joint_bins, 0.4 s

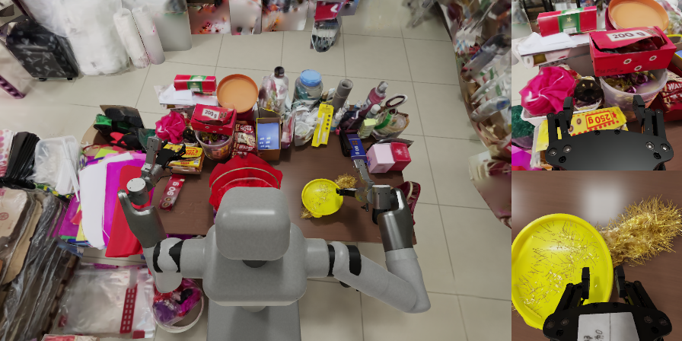R joints -29 56 25 -115 65 63 6, 365 -369 97, 49 25 -83, 19 -96 -18, 30. L joints 5 15 -30 -125 -5 48 -46, 464 330 267, 93 -26 -27, -27 -96 -1, 70. Camera -163 2 1239, 47 0 -88, 2 -100 1

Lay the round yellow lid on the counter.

124 147 114 142 147 108 125 106 128 128 128 128 128 128 128 255
